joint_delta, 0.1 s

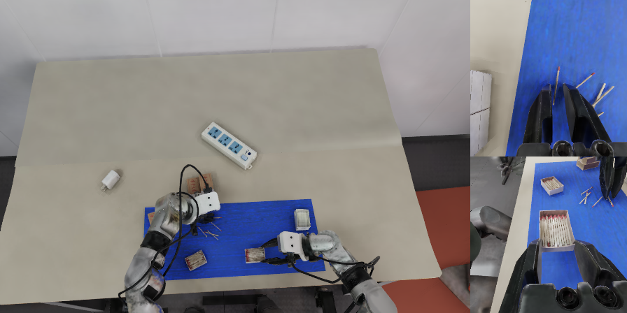R joints -42 -56 57 16 45 -13 61, 252 -66 51, -6 88 -47, 100 6 -1, 32. L joints -62 34 -49 46 -14 19 -65, 360 75 17, 10 -55 -83, -98 -20 2, 12. Camera 60 19 1020, 44 -1 -90, 0 -100 1

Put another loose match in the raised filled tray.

R500500500500500500500499 L511501497502504489510499
